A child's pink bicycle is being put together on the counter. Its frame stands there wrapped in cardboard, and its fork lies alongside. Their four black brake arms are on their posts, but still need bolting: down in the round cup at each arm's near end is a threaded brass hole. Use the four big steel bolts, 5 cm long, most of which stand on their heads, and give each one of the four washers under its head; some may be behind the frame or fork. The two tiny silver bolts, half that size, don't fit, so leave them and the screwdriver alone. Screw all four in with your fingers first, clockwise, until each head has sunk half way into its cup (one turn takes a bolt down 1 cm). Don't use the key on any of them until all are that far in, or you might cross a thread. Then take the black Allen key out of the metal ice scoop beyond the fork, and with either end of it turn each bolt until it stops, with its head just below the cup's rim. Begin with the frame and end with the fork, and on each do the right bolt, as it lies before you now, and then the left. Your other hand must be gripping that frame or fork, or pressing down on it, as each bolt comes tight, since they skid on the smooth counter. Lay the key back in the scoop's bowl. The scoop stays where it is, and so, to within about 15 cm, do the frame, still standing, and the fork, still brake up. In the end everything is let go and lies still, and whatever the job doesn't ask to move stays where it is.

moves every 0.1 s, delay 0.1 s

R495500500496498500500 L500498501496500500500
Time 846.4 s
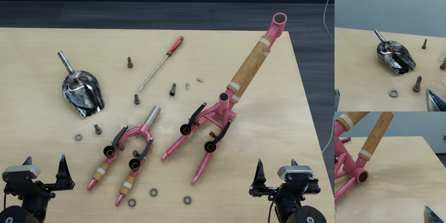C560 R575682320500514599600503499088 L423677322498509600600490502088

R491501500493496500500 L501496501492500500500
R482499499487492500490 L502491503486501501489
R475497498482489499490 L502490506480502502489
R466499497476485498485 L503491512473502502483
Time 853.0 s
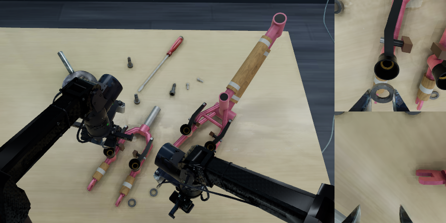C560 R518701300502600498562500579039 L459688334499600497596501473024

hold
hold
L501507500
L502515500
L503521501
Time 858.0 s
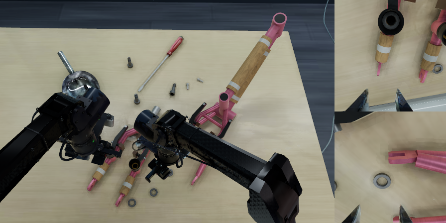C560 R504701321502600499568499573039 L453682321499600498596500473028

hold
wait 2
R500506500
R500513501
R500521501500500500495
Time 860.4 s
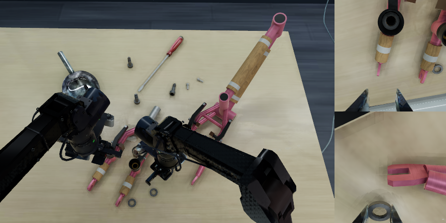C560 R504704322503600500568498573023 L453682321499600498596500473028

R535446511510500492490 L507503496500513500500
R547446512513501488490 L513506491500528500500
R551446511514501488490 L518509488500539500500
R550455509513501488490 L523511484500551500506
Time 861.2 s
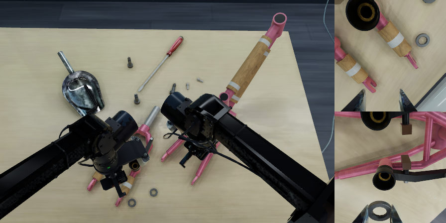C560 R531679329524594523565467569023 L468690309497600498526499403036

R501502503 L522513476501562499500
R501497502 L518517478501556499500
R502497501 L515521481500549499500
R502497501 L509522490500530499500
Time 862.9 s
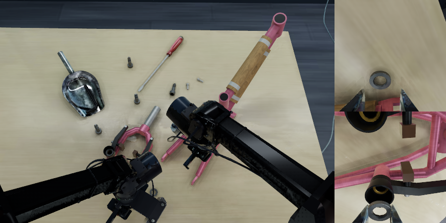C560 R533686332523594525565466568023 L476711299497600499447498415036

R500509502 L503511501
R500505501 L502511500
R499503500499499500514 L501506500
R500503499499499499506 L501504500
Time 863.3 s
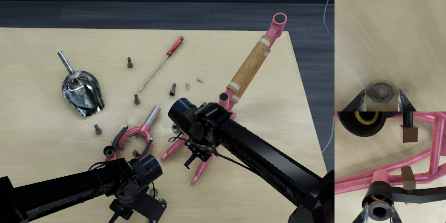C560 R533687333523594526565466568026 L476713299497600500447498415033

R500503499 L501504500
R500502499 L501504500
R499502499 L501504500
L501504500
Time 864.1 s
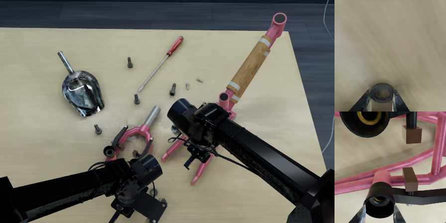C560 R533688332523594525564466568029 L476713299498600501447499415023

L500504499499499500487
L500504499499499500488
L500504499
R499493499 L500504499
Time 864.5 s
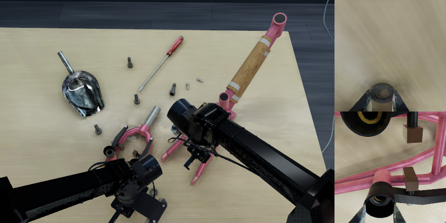C560 R533688332524594525564466569029 L476713299498600501447499415023

R497486497 L500504499
R500475489 L501496499
R504468481 L501489499
R516469473 L500473501499501500490
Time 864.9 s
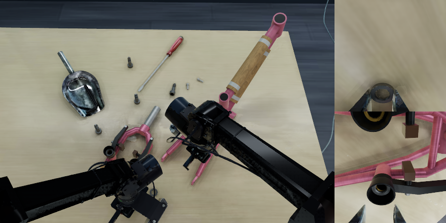C560 R533681329524594525563466569029 L476712299497600500447499416023

R524476470 L501460502499503500490
R523487475 L502455516498516501490
R517493482 L501457529497528502490
R508497491 L500458540498539502490
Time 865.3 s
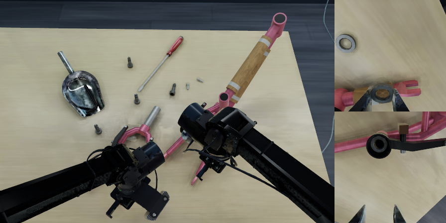C560 R540674320524594525564466569029 L479697307498600500434499425023

R503499496 L501457543498546501490
L500467538498543501490
L499479531499538500490
L497498513498523501490
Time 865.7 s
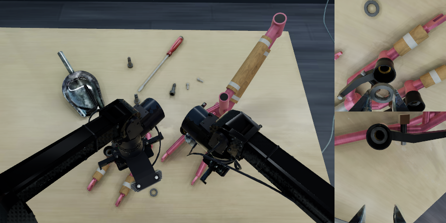C560 R541673319524594525563466569029 L479685323498600500406498466023

L498510503499511500490
L500509498499503500490
L501502500
L501498500
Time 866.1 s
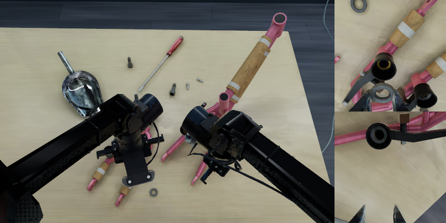C560 R541673319524594525564466569029 L479688324497600499403497475023

L500498499
L500498499
L500498499
L500498499
L500498499
L500498499
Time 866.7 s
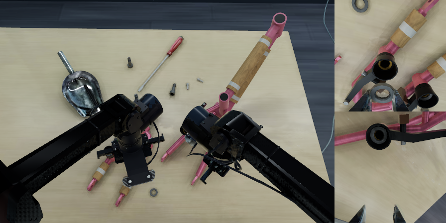C560 R541673319524594525564466569029 L479688324498600499403497475023

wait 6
L500507500
L500515500
L500520500
L501520501
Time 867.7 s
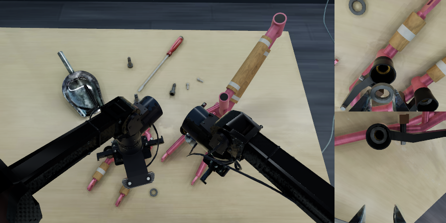C560 R541673319524594525564466569029 L478692323497600498403497475023

L501517501
L501514502
L501509502
L501505501
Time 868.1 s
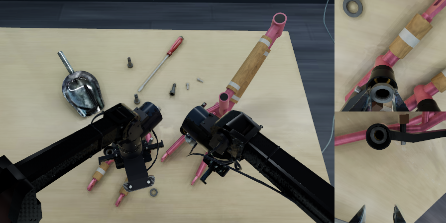C560 R541673319524594525564466569029 L479696323498600499403498475023

L500504500500500500514
L500504500499500500505
L500503501
L500503501
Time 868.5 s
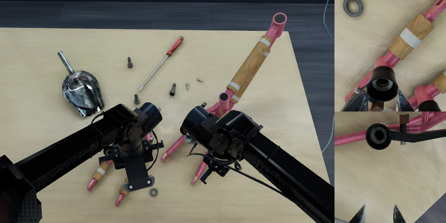C560 R541673319524594525564466569029 L479697323498600499403498475028

hold
hold
hold
L500493500
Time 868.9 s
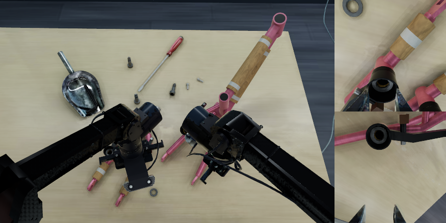C560 R541673319524594525564466569029 L479697323498600499403498475028

L500484501
R494502500498497501500 L495476512502499500500
R487504501497494501500 L489474523503498499500
R472509500494488502500 L480486543505495498500
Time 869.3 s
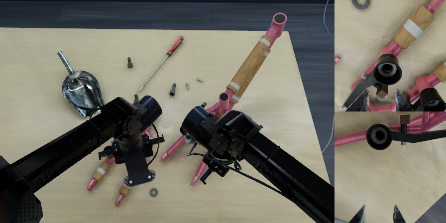C560 R539674319523594525563466570029 L478689328500600502404501473028

R461513499491483503500 L475499555507493498500
R449518495489477504506 L476505564511487495500
R442521492488473504506 L481503568516482491500
R438523487487471504507 L490500570518470485505
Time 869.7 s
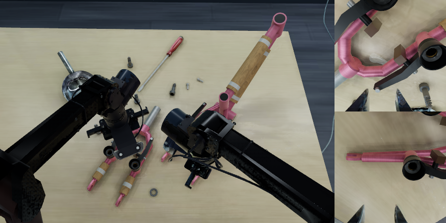C560 R522680317514597518543478588034 L468690350505599514409510459028

R439524485487471504500 L496499571519459480505
R442525480487471505500 L502498566516452474505
R444526477487472505500 L503499561513449471500
R456528480490478504500 L502501554509449468500
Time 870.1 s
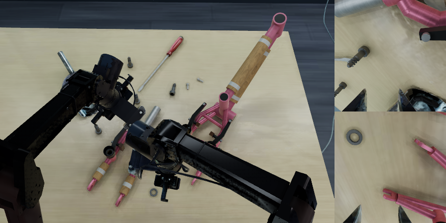C560 R501690311506600505510494599037 L466691374515590540450542424034

R468531483492483504500 L501501550508449466500
R484526491496490503500 L500500547506450463500
R493522496498495502500 L499500546505450462500
R497512499 L497501542503452459500
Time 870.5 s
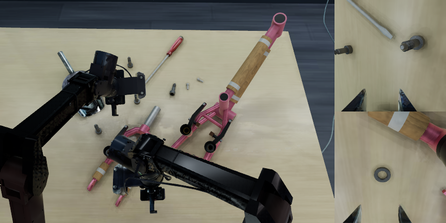C560 R494700307503600501496500600037 L466695391518580557522553418034

R497505499 L496499541503453458500
R498502499 L498495539503455456500
R499502498 L498495537503457455500
R499502498 L501497537503464460500
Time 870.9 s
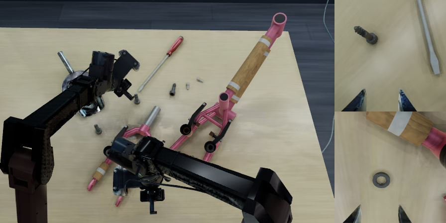C560 R493701307502600501496499600037 L464698403519569569582527450034

R499502498 L502500538503470465500
R500501498 L503503531503482478500
L503503524503491490500
L502498515503497497500
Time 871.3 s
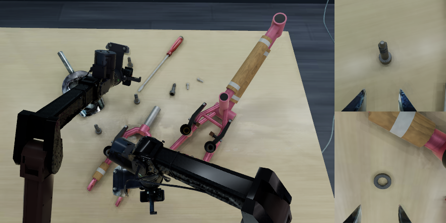C560 R493701307502600500495500600037 L465702414520563575596501473034

L500494508503498499500
L499492504503498499500
L499493504502498499500
L499493504502498499500
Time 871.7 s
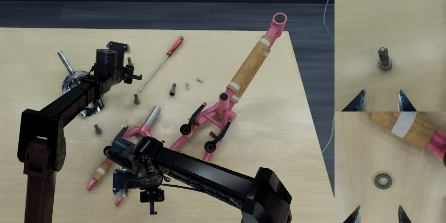C560 R493701306502600500495500600037 L465702415520563575597501474034

L499493504
L499495503
L499496502
L500497501
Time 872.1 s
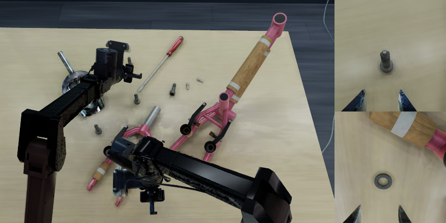C560 R493701306502600500495500600037 L465701416519562576597501475034

L500497501
hold
hold
R499506500 L503502506
R499512500 L505505512
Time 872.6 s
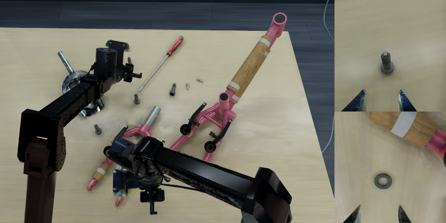C560 R494701306503600499495501600037 L465700417519560577597501475034

R498520501 L507513517500501500496
R497526502 L507520517
R497522502 L506521516
R497516502 L506519515
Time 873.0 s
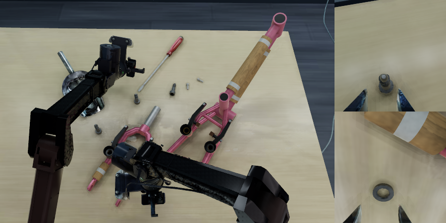C560 R494709306503600499495501600037 L468704424519559578597500475031

R497511502 L505516512
R498511502 L504515509
R498508501 L503510504
R498504501 L501507500
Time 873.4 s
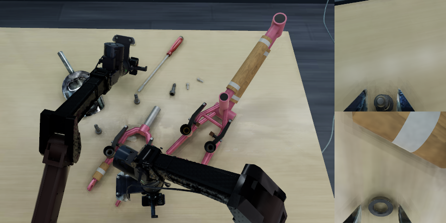C560 R494713306503600499495501600037 L469708429519559578597501475031

R498501501500500500473 L501505498498500501469
R498501501500500500473 L501505498498500501469
R499501500500500500484 L501505498498500501483
R499501500500500500488 L501505498499501500489
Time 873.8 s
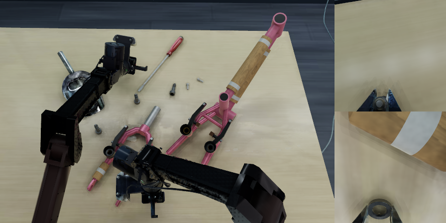C560 R493713306503600499495501600023 L469707429519560578597501476012

R499501500500500500488 L500505498499501500489
R499501500500500500488 L500505498499500500489
R499494500 L498498498
R499487500 L496492498
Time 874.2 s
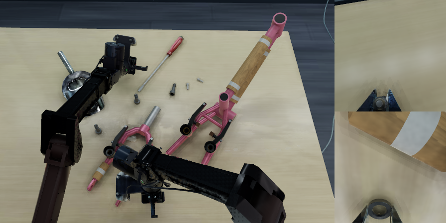C560 R493713307503600499495501600023 L469707429519559578597501476012

R501472502500503499490 L492478498
R503461504501505499490 L489464499
R513460518504520497490 L488452501
R523463532507533495490 L487444504503501499490
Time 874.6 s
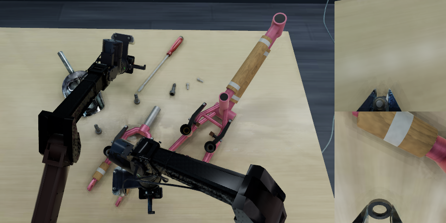C560 R492702308503600500503500600023 L466701428519563575597500476012

R532466545512546493490 L490454503503501500490
R535468550514552493490 L493468501
R536470549516554495490 L498484499
R536470548517554497490 L500489501
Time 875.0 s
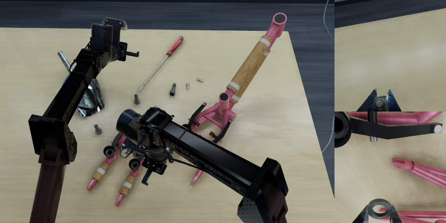C560 R502690327512599512559483579023 L463689429519562576597500476012

R532473542517548499490 L500494501
R529477537516542500490 L500493502
R522483525512530500490 L500493502
R517488518510521500490 L500493502
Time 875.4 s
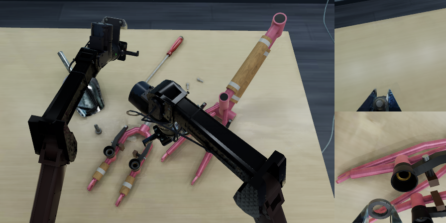C560 R511682342520596521590473535023 L463689428519563576597500475012

R510493509506511499490 L500494502
R506495505504505498490 L500494502
R504496502502502498490 L500494501
R504497502 L500495501
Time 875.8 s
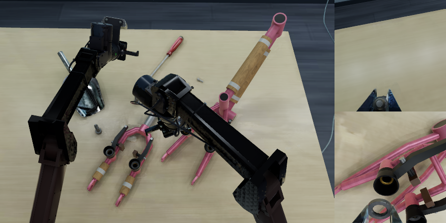C560 R513681344522595523592472527023 L463689429519562576597501475012

R503497502 L500496501
R503497502 L500497500
R502497501 L500498500
R502498501
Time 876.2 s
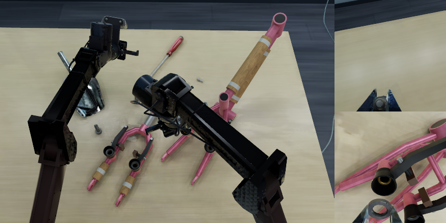C560 R513680344523594524592471526023 L463688429519561577597501475012

hold
hold
hold
R502506501
R503512502
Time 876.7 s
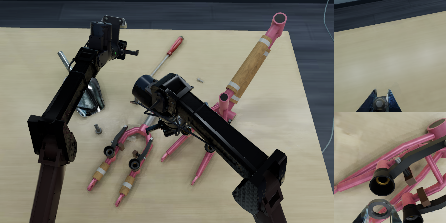C560 R514681344524594524592470525023 L463688429519561577597501475012

R503516505
R503514506
R503511506
R502509505
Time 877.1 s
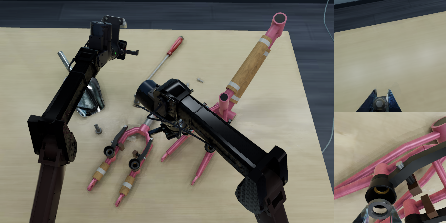C560 R516687345525594523592469525023 L463688429519561577597501475012

R500504503
hold
R499498501501499501514
R499498501501499501506
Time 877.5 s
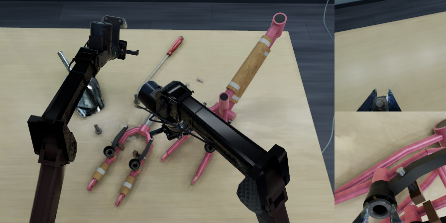C560 R516689346525594523592470525025 L463688429519561577597501475012

R500498500
hold
hold
hold
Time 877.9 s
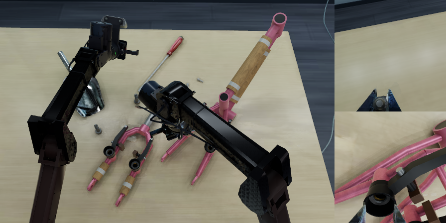C560 R516688346524594524592470525029 L463688429519561577597501475012

hold
L502497492496499495490
L504494484493498491490
R498493498 L509489467486496482490
R496486497 L512484455481494475490
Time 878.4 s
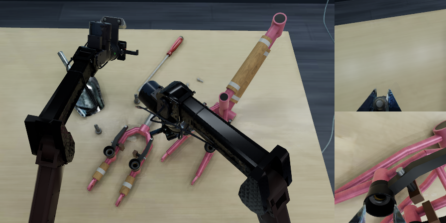C560 R516688346524594525592470525029 L464686423524565572597489478012

R497475494499506507500 L516482441475492469490
R499470492497512513500 L519481433471490466490
R504471492495516525500 L518482428467488466490
R507471495495517535500 L517482427465487467490
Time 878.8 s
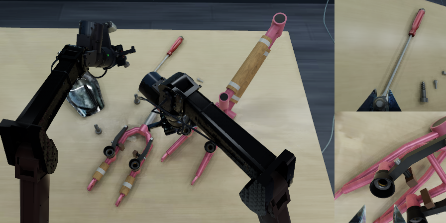C560 R515677344511597521598485516029 L470676400544572554585448500012

R502469490498503538505 L514483427463486469490
R493466485503488536505 L513483427462486471490
R484462476512469532505 L511482426460486473490
R484460474520459528500 L511481426459487475490
